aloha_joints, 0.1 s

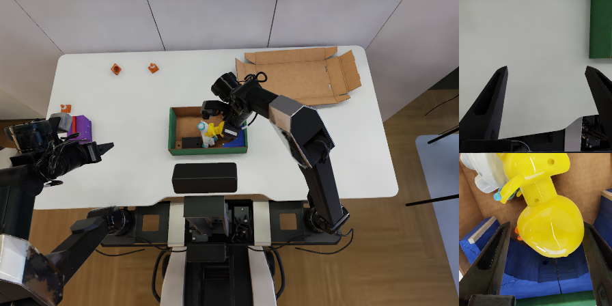R joints 41 126 -96 49 13 -34, 288 -32 46, 1 28 -96, 97 -24 -6, 64. L joints 11 63 -55 48 -17 -1, 186 317 173, 57 -19 -80, 2 -97 25, 72. Camera -48 -36 820, 31 0 -95, -1 -100 0
[0.185, 1.102, -0.954, 0.831, -0.302, -0.011, 0.74, 0.721, 2.199, -1.683, 0.856, 0.228, -0.587, 0.67]

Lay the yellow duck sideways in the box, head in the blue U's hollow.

[0.185, 1.102, -0.954, 0.831, -0.302, -0.011, 0.75, 0.723, 2.204, -1.692, 0.865, 0.221, -0.586, 0.74]
